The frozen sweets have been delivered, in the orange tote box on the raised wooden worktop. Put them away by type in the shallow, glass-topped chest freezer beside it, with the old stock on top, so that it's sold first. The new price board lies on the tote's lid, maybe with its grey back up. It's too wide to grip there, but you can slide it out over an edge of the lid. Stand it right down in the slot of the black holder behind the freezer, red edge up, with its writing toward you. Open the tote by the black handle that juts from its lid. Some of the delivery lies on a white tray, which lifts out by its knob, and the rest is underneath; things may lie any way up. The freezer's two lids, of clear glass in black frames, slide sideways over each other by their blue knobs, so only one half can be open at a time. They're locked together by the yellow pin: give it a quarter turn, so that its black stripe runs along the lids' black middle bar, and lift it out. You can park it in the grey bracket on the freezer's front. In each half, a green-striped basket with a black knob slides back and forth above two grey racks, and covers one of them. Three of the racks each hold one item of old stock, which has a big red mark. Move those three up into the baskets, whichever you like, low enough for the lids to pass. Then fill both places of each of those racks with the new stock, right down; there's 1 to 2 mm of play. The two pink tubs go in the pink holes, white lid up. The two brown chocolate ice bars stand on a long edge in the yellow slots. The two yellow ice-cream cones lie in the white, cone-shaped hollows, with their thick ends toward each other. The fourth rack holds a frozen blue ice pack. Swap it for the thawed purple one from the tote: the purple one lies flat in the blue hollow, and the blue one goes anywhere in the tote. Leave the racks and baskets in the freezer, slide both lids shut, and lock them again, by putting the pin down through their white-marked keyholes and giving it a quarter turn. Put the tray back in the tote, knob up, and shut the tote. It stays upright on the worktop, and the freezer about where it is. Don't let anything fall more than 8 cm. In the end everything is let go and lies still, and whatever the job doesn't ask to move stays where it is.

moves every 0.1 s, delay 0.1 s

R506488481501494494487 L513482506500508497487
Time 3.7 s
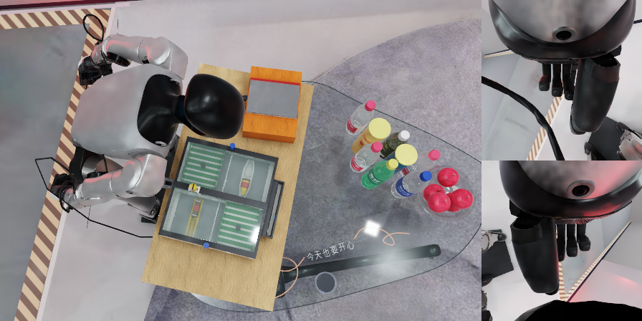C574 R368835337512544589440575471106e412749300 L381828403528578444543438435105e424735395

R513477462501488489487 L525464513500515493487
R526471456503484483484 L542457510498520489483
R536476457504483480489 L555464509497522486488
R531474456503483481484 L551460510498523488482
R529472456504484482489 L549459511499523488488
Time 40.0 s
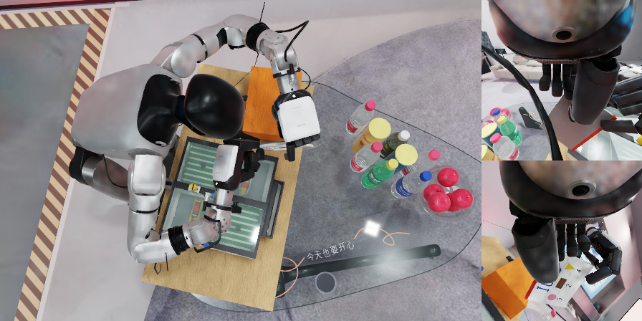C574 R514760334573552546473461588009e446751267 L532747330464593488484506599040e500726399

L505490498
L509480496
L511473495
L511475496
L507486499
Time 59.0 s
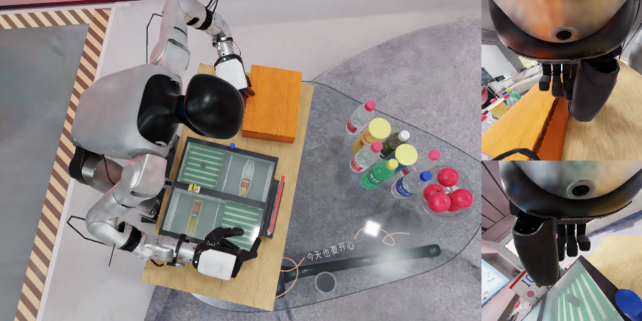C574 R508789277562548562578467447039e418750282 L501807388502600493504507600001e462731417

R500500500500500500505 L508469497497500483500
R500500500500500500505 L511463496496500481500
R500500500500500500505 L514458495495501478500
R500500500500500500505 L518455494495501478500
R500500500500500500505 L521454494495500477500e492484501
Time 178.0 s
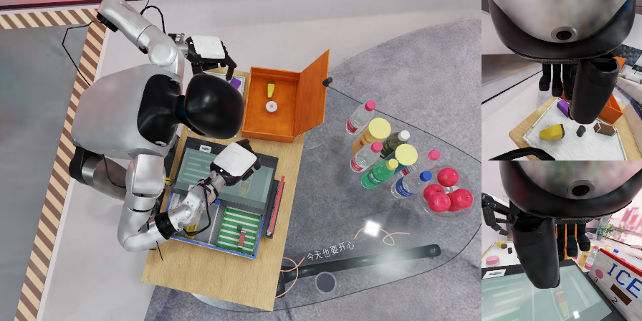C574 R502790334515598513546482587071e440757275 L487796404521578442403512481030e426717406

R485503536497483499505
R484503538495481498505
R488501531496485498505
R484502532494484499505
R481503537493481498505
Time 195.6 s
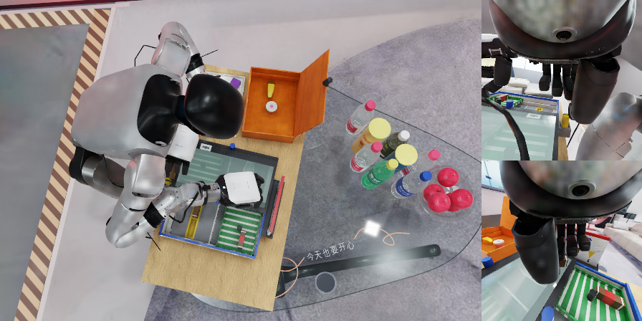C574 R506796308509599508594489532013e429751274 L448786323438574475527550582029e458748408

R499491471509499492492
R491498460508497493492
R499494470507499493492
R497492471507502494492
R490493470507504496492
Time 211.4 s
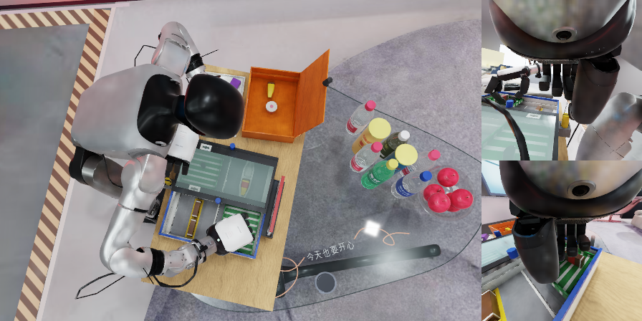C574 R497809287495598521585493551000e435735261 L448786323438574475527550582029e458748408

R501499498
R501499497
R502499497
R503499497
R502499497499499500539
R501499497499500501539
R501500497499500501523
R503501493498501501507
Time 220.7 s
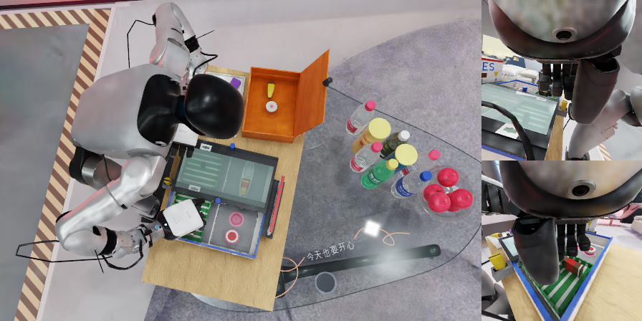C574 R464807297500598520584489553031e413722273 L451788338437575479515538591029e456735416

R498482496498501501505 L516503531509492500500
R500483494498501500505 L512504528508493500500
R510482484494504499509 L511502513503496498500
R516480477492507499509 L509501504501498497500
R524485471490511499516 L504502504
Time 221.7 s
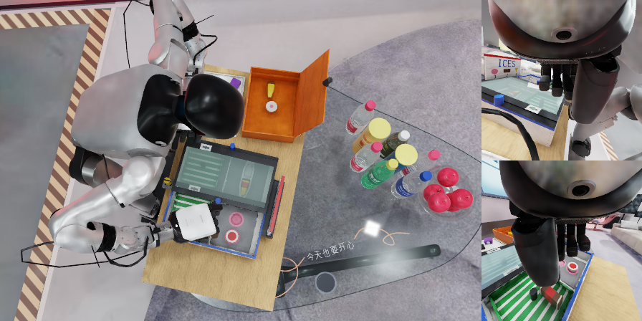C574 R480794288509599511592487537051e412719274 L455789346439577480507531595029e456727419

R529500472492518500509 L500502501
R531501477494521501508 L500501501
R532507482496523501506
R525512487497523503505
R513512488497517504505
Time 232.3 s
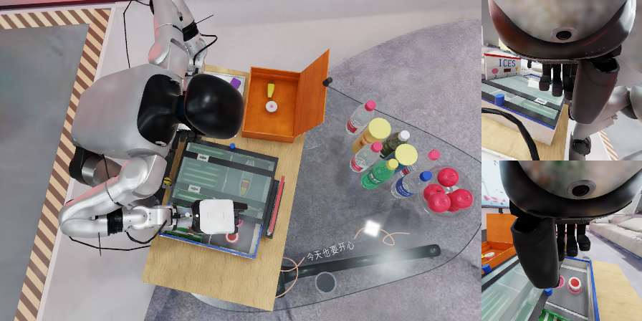C574 R493789294513597518598484511059e409734281 L456789346439577480507530595029e456726419

hold
hold
R503511490497501501491
R506523481494502502491
R506531476493503504500
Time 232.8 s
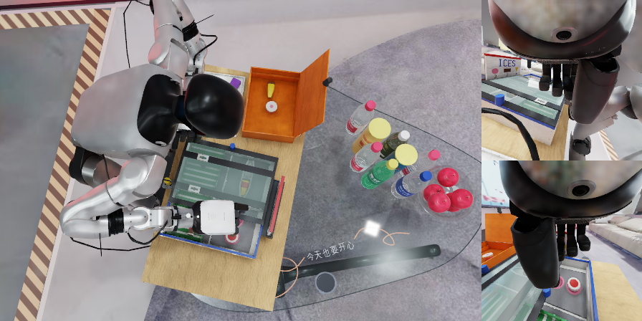C574 R495791291514598516598484511056e410736280 L456789346439577480507530595029e456726419

R501527480494503505500
R499523483494503504500
R499520485494504502500
R499519485494504502500
R499515487495503501500
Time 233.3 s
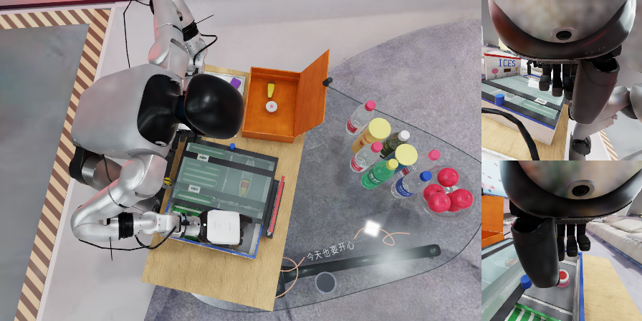C574 R496801284510599508599489506055e413742280 L456789346439577480507530595029e456726419

R499512490495502501500
R500510492496502500500
R500508493496502500500
R500508493497502500500
R500507493497501500500
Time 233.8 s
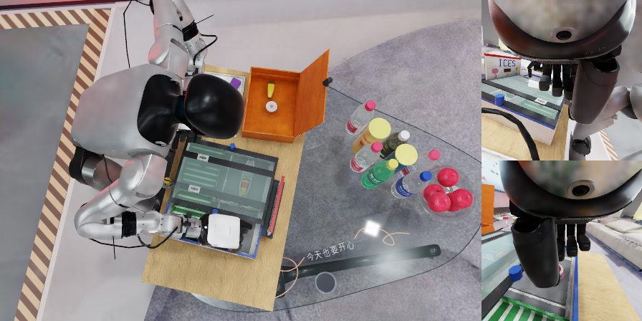C574 R496805281509600503599491503055e414744281 L456789346439577480507530595029e456726419

R501507493497501500500
R500505495
R501502497
R500501498
hold
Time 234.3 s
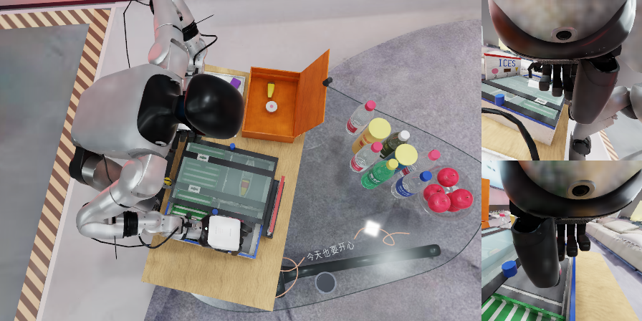C574 R496807280509600501600491502055e415746281 L456789346439577480507530595029e456726419

hold
hold
hold
hold
hold
R500487500
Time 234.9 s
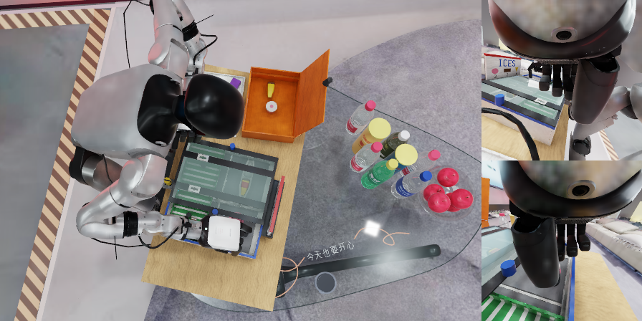C574 R496807279509600500600491503055e414745281 L456789346439577480507530595029e456726419

R500474500
R502464504503499500500
R504461508507498500500
R504471517514495500500
R504480523519493501500
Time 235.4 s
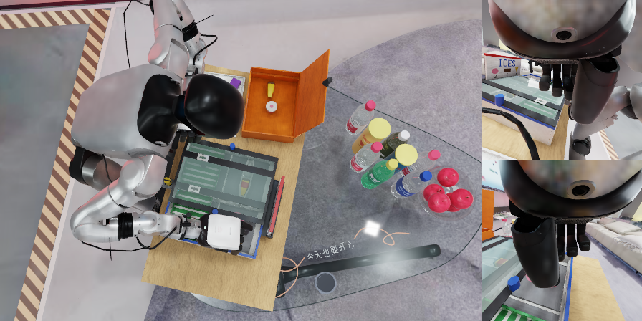C574 R496795281508599506599491505055e414740278 L456789346439577480507530595029e456726419

R502488531522491502500
R500490535522491502500
R495495538519491503500
R492498540515490503500
R490501539513490503500
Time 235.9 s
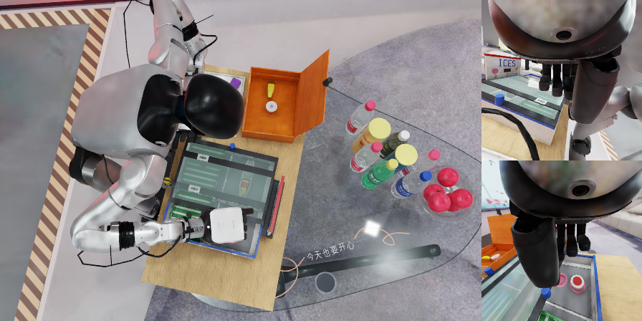C574 R495792296502594534598492517055e416737273 L456789346439577480507530595029e456726419

R493501526509494502500e501506502
R494501523507495502500e501507503
R494501521506495502500
R492502522505494503500
R493501520504494502500
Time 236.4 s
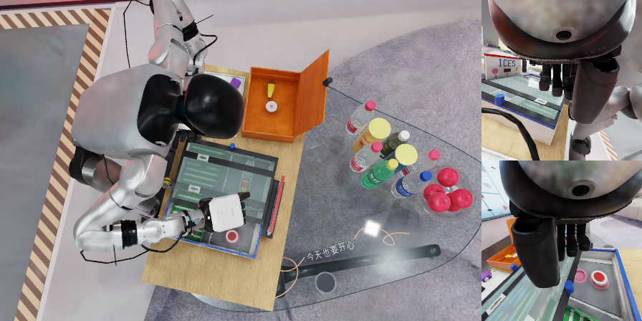C574 R493792306497590543597492524055e417739274 L456789346439577480507530595029e456726419

R494501517504495502500
R495500515503496501500
R495500513503497501500
R496500512503497501500
R496499511503497501500
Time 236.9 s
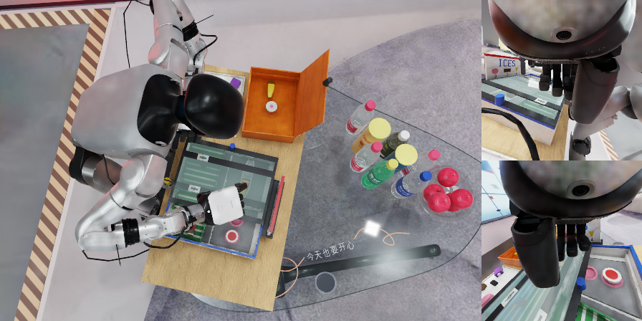C574 R491793311493589546596493529055e417740274 L456789346439577480507530595029e456726419

R496499511503497501500
R496500509502498502500e499506504
R497499507502498501500e499506504
R498499505
R498499504
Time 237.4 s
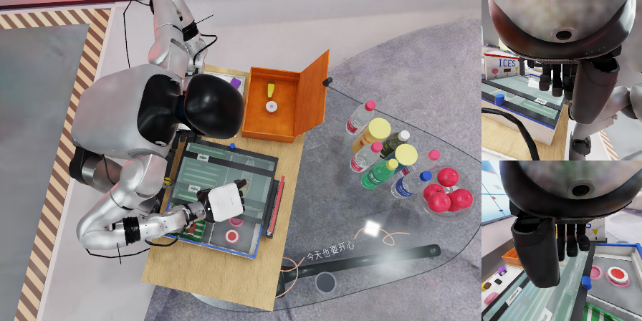C574 R490793314492588547595492531055e417741274 L456789346439577480507530595029e456726419

R499500502
R499499502
R499499502
R499499502
hold
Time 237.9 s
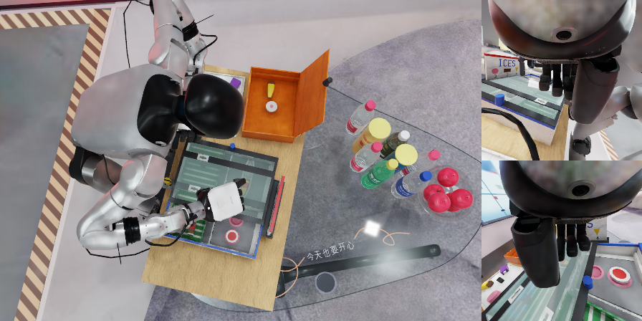C574 R490793314491588547595493531055e417741275 L456789346439577480507530595029e456726419

hold
hold
hold
R501504494497502500500
R502507487495503499500
R503511482492504498500
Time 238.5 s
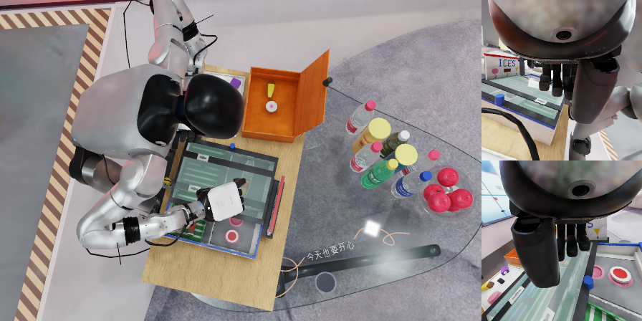C574 R491793313492588546595493530055e417741275 L456789346439577480507530595029e456726419

R503512481492505498500
R503512480491505498500
R503512480491505499500
R503513480491505499500
R502513480492505499500
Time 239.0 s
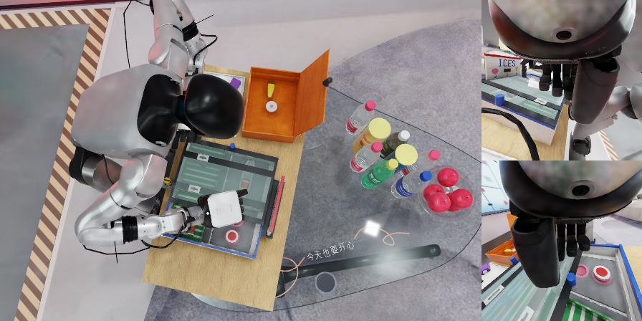C574 R492798305497593537597494523055e416742277 L456789346439577480507530595029e456726419

R502513480492505498500
R503512480491505498500
R504513478490505498500
R504513476490505498500
R504517468488508499500
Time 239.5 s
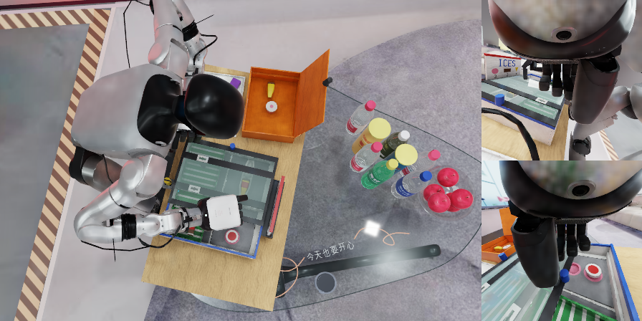C574 R492800303501595532597491523055e414743280 L456789346439577480507530595029e456726419

R505519460486511499500e500509509
R506523453484513500500
R507527449483513501500
R509531447483513501500
R511535448484513501500
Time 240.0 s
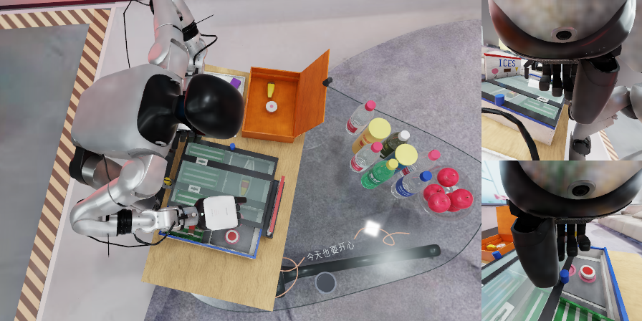C574 R492800299507597524598489518055e411742283 L456789346439577480507530595029e456726419

R513539446483513501500
R516543450484512501500
R500500500500500500500
R500500500500500500500
R490503498499501503500
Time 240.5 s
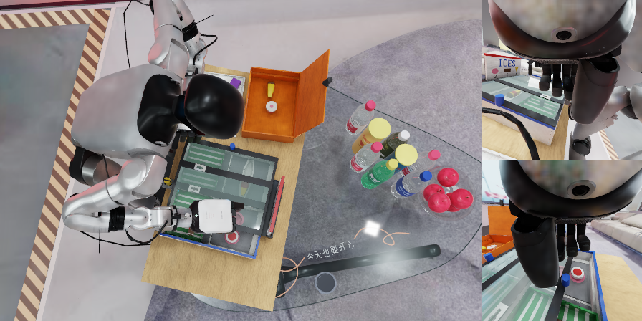C574 R492797296512597520598485514055e408738285 L456789346439577480507530595029e456726419

R484501498499502505500
R501498499
hold
R500484499
R500470499
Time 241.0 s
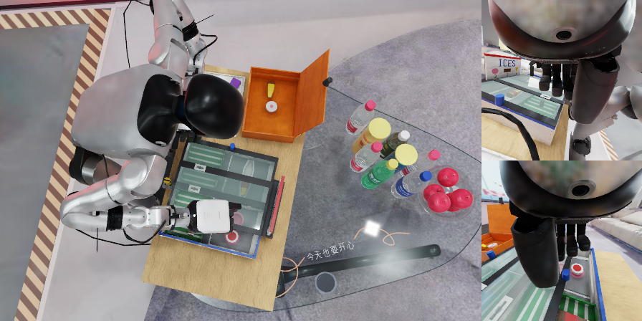C574 R488796295507598518599490513055e407736286 L456789346439577480507530595029e456726419

R501473501
R502486501
R501496500
hold
hold
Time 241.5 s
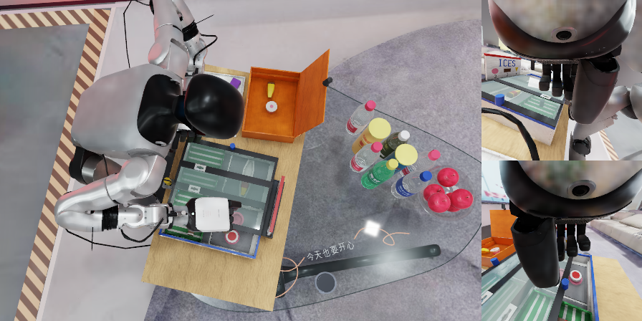C574 R488790295508598518599489513055e406733285 L456789346439577480507530595029e456726419

hold
hold
R502505496498500501506
R504509492497500501506
R504512491496501500500
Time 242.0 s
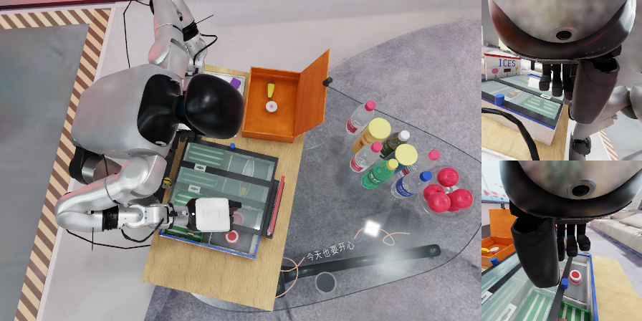C574 R489790295508598518599489513055e407733285 L456789346439577480507530595029e456726419

R502512490496501501500
R502510492496501501500
R502508493497501501500
R502508493497501501500
R502508493497501501500
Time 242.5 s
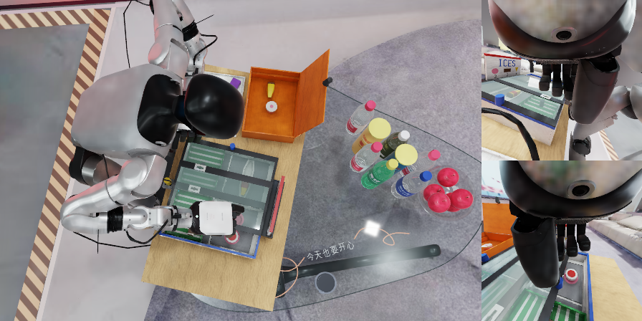C574 R490794292507599514599491512055e408737284 L456789346439577480507530595029e456726419

R502507493e501509505
R501505495e500507506
R500503497
R500501498
R500501498
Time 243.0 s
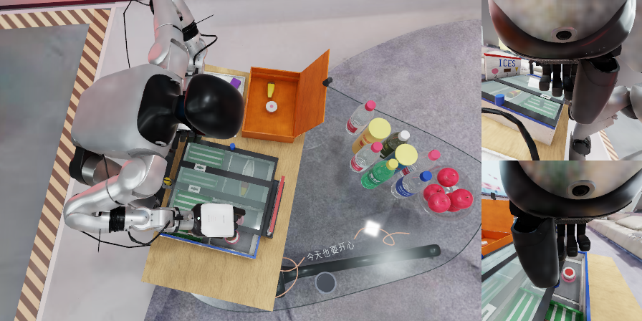C574 R491796291507599512599492511055e409739285 L456789346439577480507530595029e456726419

R500501498
R501500498
hold
hold
hold
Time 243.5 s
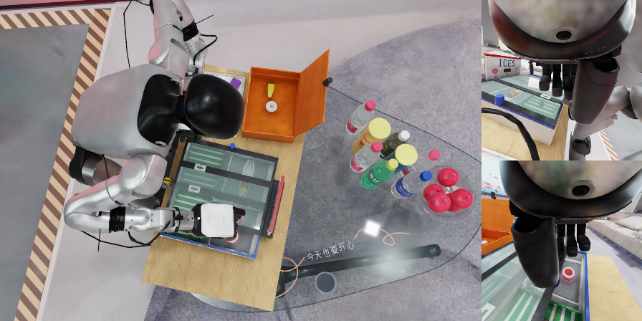C574 R491796290507599512599492511055e409740286 L456789346439577480507530595029e456726419

hold
R505510490496502499507
R510519479493504499507
R509520480494505500505
R500500500500500500500
R500500500500500500500
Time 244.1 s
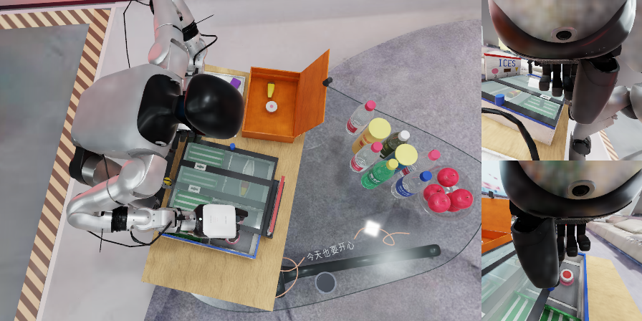C574 R492795290509599510599490513058e410742286 L456789346439577480507530595029e456726419

R502503496
R502502499
R498500502
R500499502
R500499502
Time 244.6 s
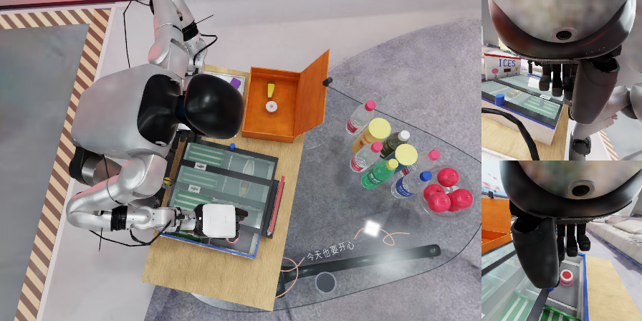C574 R493796289509599509599490510058e409740286 L456789346439577480507530595029e456726419

R498486499504500502500
R497474495508500503500
R494475497504494501489
R491483498496489497489
R489494501489484495486
R488500502486483495490
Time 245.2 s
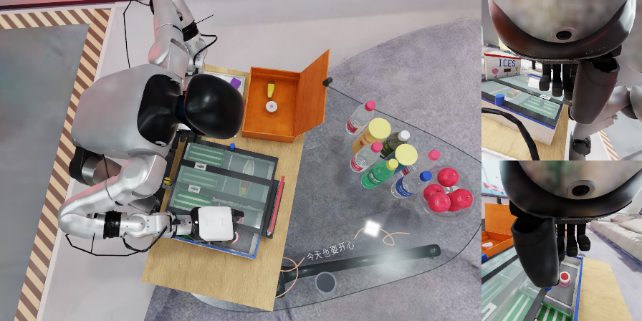C574 R489789288508599509597490522045e408733283 L456789346439577480507530595029e456726419

R487506501485482496493e493494511
R485507502486482496500e493494511
R484511502488482498500
R482514502489482499500
R488513501493489500500
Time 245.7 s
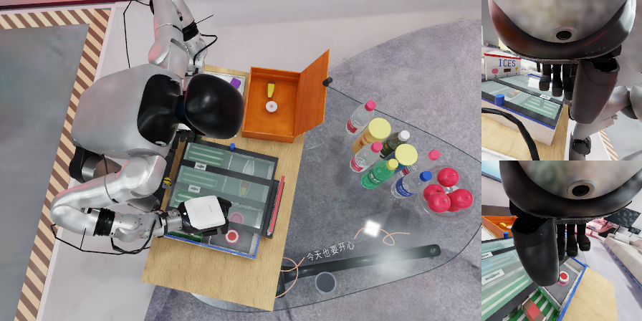C574 R483792289515598490586492550038e405730286 L456789346439577480507530595029e456726419

R492512501497495500500
R496512501
R497513501
R497510501
R498509501
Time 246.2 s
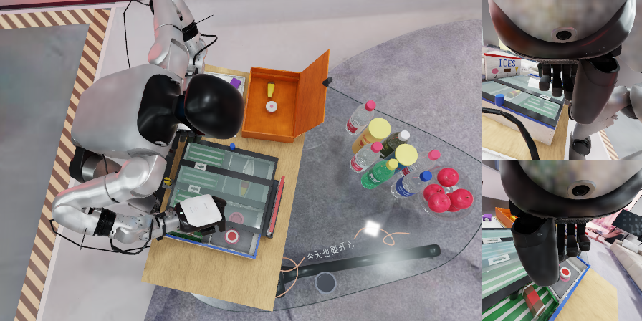C574 R482796289516598487584494554038e405732287 L456789346439577480507530595029e456726419

R498509501
R498510501
R497510500
R498510500
R498507501
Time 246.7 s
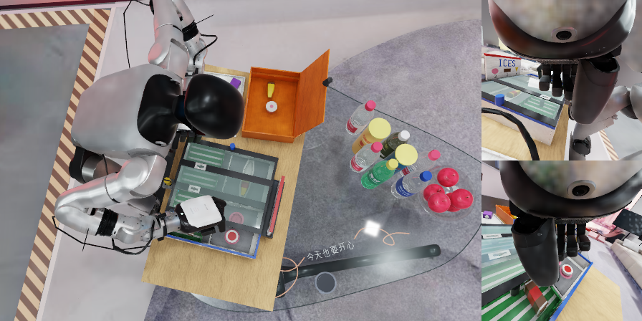C574 R482800289515598487584494554038e406734287 L456789346439577480507530595029e456726419

R498504501
R499502501
hold
hold
hold
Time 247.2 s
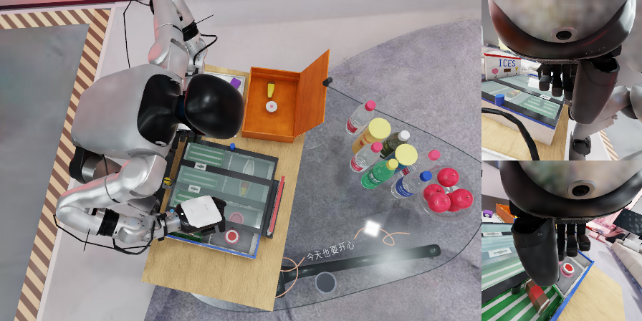C574 R482801289515598488584494554038e406735287 L456789346439577480507530595029e456726419

R499500500501501501466
R500500500501501500466
R499500500501501500490
R499500500501500500490
R499500500501500501490
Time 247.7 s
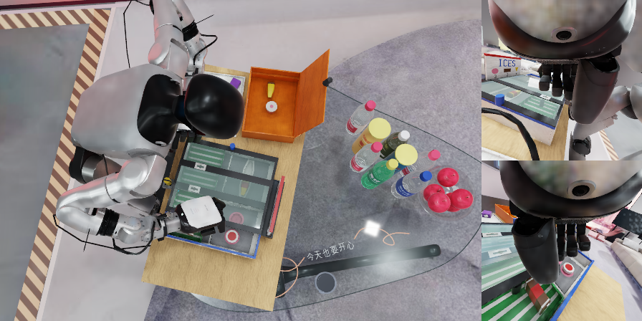C574 R482801289515598488584494553016e406735288 L456789346439577480507530595029e456726419

R501499505
R502499510
R505499520
R507499526
R506499522
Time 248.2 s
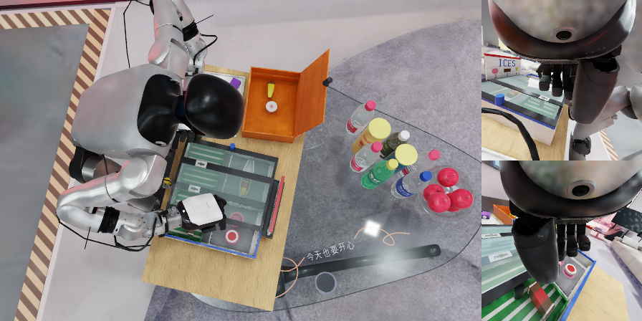C574 R483801294513598489585494552016e406736289 L456789346439577480507530595029e456726419

R506499519
R505499518500499499490
R505500517
R505500515
R504500510
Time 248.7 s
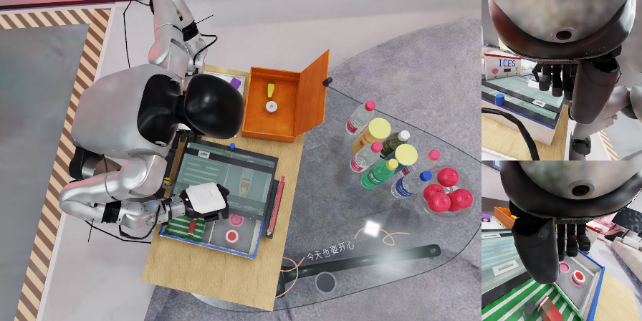C574 R484801300514598490585494552016e406739293 L456789346439577480507530595029e456726419

R503500509e501502497
R504500509e501502497
R504500510
R504500510
R503500507
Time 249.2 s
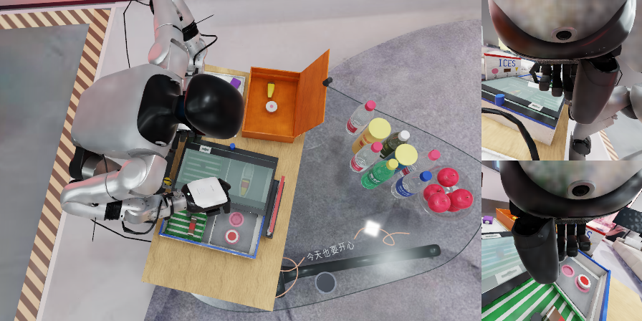C574 R485801304514599490585493552016e406740294 L456789346439577480507530595029e456726419

R503500504
R502500502
R502500501
R502500501
R502500501
hold
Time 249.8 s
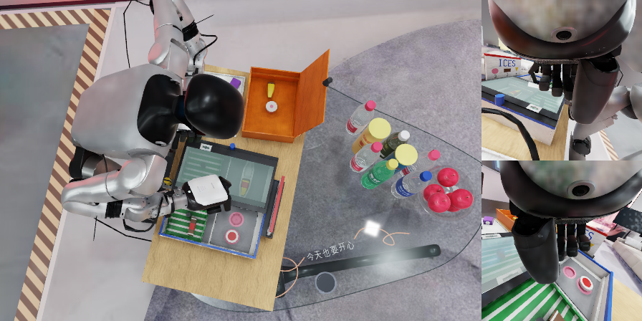C574 R485801305514599490585493552016e406740294 L456789346439577480507530595029e456726419

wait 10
R501500500
R501500500500499499530
R502500500500499499530
R502500500499500500519
R502499501500500500507
R500499501500500500505
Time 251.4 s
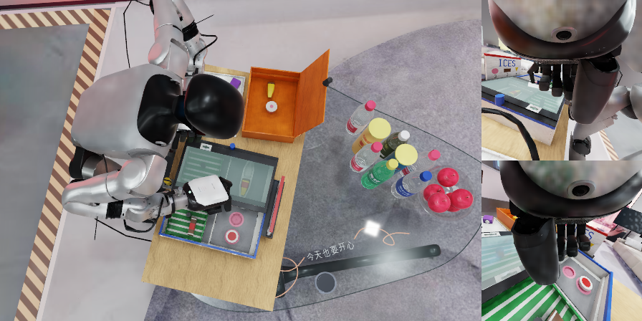C574 R486802304514598489585494552033e406741294 L456789346439577480507530595029e456726419

R500499501500499499505
R500499501501500499505
R505491492504502498509
R510484482508505496509
R512486480509507497515
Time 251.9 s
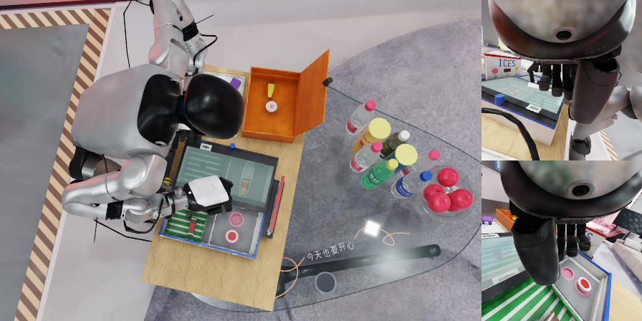C574 R487799302516598492585490552036e407740292 L456789346439577480507530595029e456726419

R510493483508508499513
R508498485506507501509
R506499487505505501506
R506500488504504501505
R505500489503504501505
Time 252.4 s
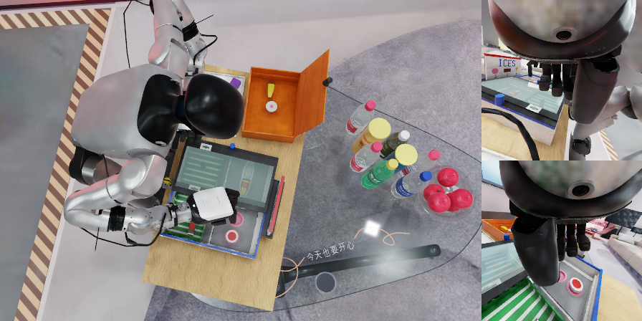C574 R491797297516599501589485544044e409740287 L456789346439577480507530595029e456726419

R505500489503504501505
R505500489503504501505
R505500490502503501505
R503499492501503500505
R502499494500502500505
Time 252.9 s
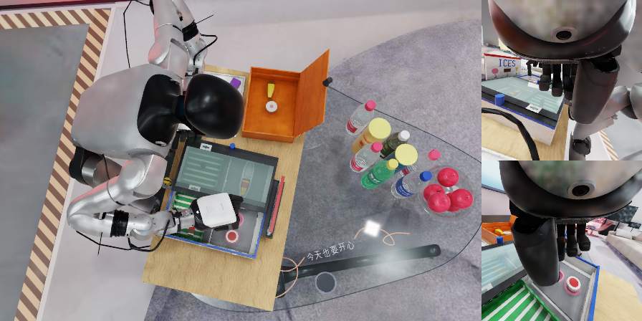C574 R492797295515599504590485540045e410741285 L456789346439577480507530595029e456726419

R501499495499501500505
R501500496499501500505
R501499496499501499505
R501499496499501499505
R501499497499500499505
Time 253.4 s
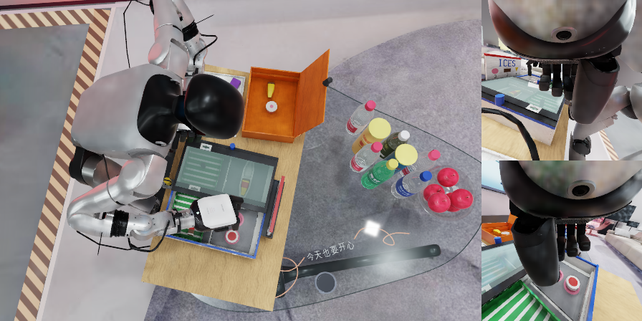C574 R492797294515599504591484539045e410741285 L456789346439577480507530595029e456726419

R500500497499500500505
R500500498500500500505
R500501499500500500505
R500501500500500500505
R500500501500500500505
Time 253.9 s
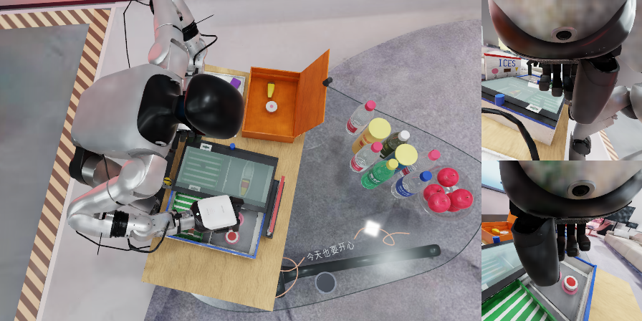C574 R493797293515599503591485539045e411742284 L456789346439577480507530595029e456726419

R500500501500500500505
R507503489504506502512
R514506476508513503512
R512512469507519505511
R506517468503522505509
R499523473498523505507
